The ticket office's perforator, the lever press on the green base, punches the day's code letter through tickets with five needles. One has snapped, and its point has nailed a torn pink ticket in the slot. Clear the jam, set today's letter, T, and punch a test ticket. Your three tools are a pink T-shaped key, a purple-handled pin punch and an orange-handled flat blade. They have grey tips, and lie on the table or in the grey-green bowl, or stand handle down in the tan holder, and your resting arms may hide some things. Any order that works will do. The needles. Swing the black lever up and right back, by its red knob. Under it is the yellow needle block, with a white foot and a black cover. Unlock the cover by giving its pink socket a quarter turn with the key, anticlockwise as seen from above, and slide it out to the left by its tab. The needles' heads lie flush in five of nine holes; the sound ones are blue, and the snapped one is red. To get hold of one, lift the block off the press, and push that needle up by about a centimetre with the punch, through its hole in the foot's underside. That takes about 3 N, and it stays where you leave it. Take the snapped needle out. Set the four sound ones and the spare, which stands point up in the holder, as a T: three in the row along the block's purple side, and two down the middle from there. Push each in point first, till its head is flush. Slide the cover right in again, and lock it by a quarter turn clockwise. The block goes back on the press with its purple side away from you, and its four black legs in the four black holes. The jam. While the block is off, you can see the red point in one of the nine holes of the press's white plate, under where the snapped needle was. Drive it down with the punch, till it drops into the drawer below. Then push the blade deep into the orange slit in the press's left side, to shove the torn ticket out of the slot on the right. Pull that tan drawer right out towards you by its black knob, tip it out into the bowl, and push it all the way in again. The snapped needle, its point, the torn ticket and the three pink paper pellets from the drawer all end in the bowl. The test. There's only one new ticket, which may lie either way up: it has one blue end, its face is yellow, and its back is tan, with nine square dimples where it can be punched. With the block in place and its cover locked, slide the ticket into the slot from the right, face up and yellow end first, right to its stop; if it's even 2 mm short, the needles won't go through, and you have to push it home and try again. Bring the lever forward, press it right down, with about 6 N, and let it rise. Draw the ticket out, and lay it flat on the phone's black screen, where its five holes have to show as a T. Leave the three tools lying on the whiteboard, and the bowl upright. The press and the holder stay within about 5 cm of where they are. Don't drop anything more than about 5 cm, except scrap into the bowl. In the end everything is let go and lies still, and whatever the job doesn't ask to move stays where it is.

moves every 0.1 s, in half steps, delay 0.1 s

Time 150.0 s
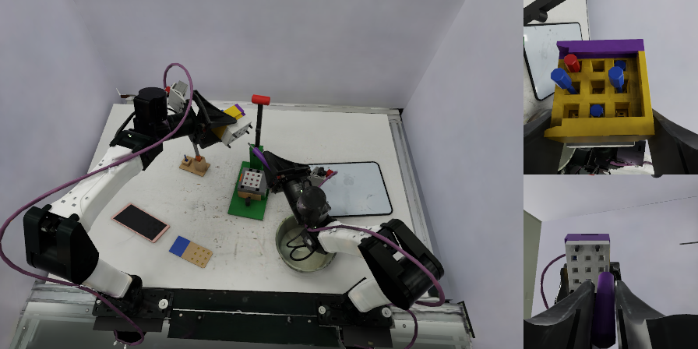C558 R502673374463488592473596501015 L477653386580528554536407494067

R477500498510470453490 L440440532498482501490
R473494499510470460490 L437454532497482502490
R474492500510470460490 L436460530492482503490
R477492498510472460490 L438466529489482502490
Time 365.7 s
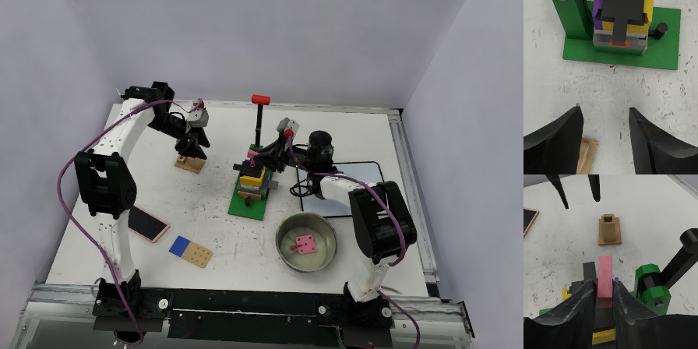C558 R495689388409506542542505590012 L457693392583556493491501400040

R502500496502530482500 L501496504
R506506498498518487500 L501496504
R509504499497508492500 L501494504
R509502499 L502492503
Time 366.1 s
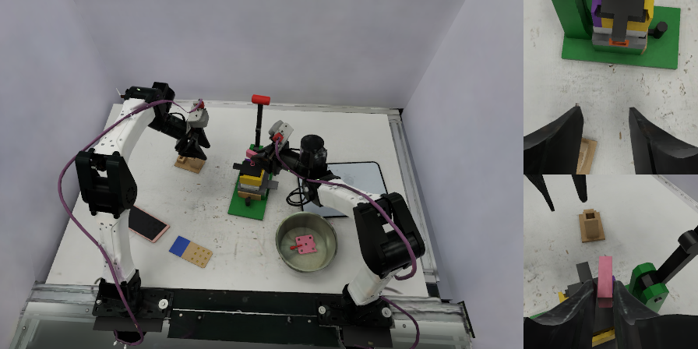C558 R494689388416511552553500585012 L457693393583556493491500400040

R508500497 L501494502
R508496497 L503496501
R508496497
R505496497
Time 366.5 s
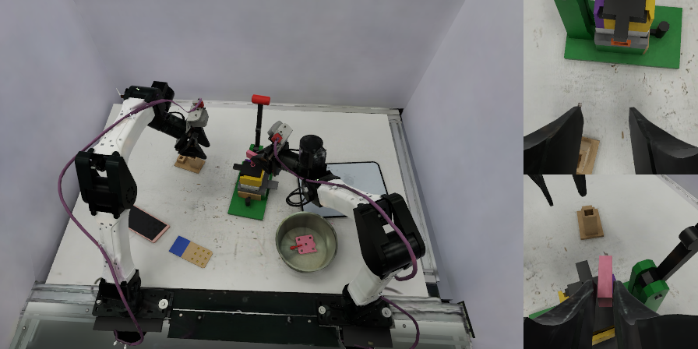C558 R494689388416513553553500585012 L457693393583556493491501400040

hold
hold
hold
hold
